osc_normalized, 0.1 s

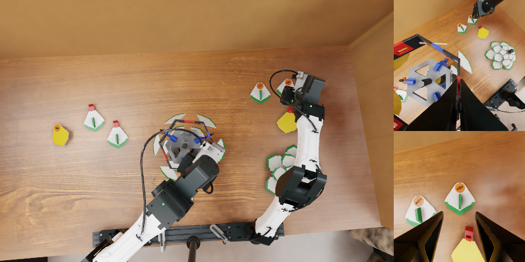R 537 -428 75, 48 -12 -87, -23 -97 0, 56. L 285 -67 298, 41 -38 -83, -61 -79 6, 4. Camera 271 -28 1115, 12 -2 -99, -4 -100 1

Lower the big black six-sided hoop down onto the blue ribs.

[0.000, 0.000, 0.000, 0.000, 0.000, 0.000, -0.16, -0.003, -0.004, -0.014, 0.005, -0.001, -0.002, 1.00]
